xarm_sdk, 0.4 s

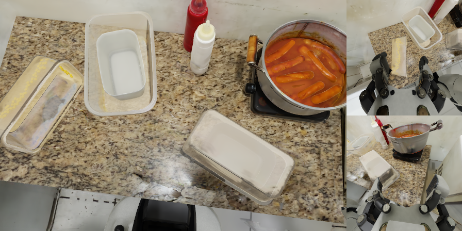R 255 -438 182, 89 38 -27, 36 -93 -12, 120. L 360 417 307, 70 -33 -64, -37 -93 8, 77. Camera 239 -9 771, 24 3 -97, 13 -99 0
right.set_servo_cartesian([255.3, -437.8, 182.3, -155.8, -72.9, -2.2])
right.set_gripper_position(850)
left.set_servo_cartesian([359.8, 416.5, 306.7, 173.2, -49.9, -16.5])
left.set_gripper_position(542)

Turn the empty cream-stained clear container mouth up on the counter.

right.set_servo_cartesian([251.5, -427.0, 173.6, -137.7, -63.6, -20.7])
left.set_servo_cartesian([363.5, 356.9, 282.0, 166.2, -41.8, -12.0])
left.set_gripper_position(8)
